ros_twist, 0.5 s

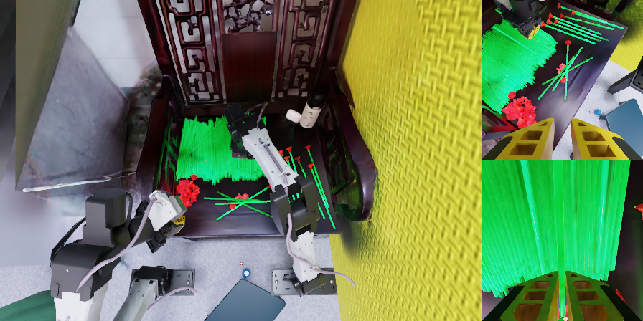R 416 -50 83, 10 0 -99, -6 -100 0, 4. L 172 121 281, 39 -58 -71, -82 -57 2, 13. Camera 75 -45 906, 36 1 -93, -1 -100 -2

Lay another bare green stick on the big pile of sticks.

right_twist: {linear: {x: -0.008, y: 0.009, z: -0.029}, angular: {x: -0.01, y: 0.03, z: 0.03}}
right_gripper: {position: 0.000}
left_twist: {linear: {x: 0.000, y: 0.000, z: 0.000}, angular: {x: 0.00, y: 0.00, z: 0.00}}
left_gripper: {position: 0.013}
